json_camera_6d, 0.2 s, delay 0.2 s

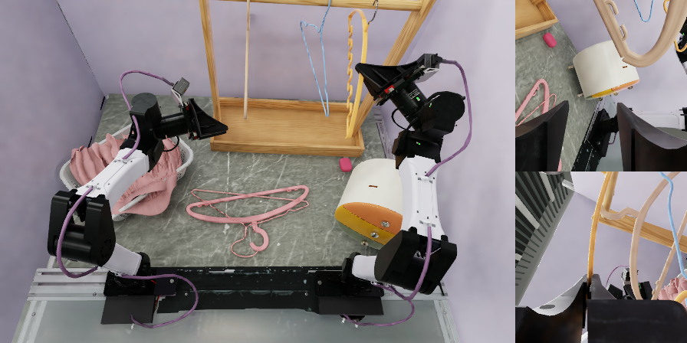R 234 -230 684, -58 -81 10, -1 13 99, 5. L -97 -118 833, 92 -28 26, 27 0 -96, 48. Camera 966, 4 -52 -86
{"right": {"position": [0.234, -0.230, 0.684], "rotation": [0.816, -0.573, 0.081, -0.009, 0.128, 0.992], "gripper": 0.005}, "left": {"position": [-0.097, -0.118, 0.833], "rotation": [-0.271, -0.960, -0.076, 0.273, -0.001, -0.962], "gripper": 0.048}}

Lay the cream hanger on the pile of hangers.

{"right": {"position": [0.233, -0.225, 0.682], "rotation": [0.802, -0.592, 0.083, -0.006, 0.131, 0.991], "gripper": 0.000}, "left": {"position": [-0.094, -0.204, 0.770], "rotation": [-0.634, -0.773, 0.033, 0.150, -0.165, -0.975], "gripper": 0.048}}
